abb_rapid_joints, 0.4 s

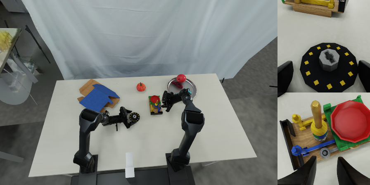R joints -37 113 -72 36 55 -102, 390 -242 84, 16 45 -88, 94 -34 0, 28. L joints -27 124 -42 54 -53 -14, 321 -3 12, 32 -82 -47, -93 -37 1, 90. Camera -149 -11 1054, 56 -4 -83, -3 -100 3
T_ROB_R: MoveAbsJ [-37.2,112.6,-72.1,36.1,55.4,-101.7], vmax, fine, tool0;
T_ROB_R: g_MoveTo 28.0;
T_ROB_L: MoveAbsJ [-26.6,123.6,-41.9,54.1,-53.4,-14.0], vmax, fine, tool0;
T_ROB_L: g_MoveTo 89.9;

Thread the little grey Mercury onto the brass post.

T_ROB_R: MoveAbsJ [-35.1,114.4,-70.3,37.4,51.6,-102.7], vmax, fine, tool0;
T_ROB_R: g_MoveTo 26.8;
T_ROB_L: g_MoveTo 90.0;
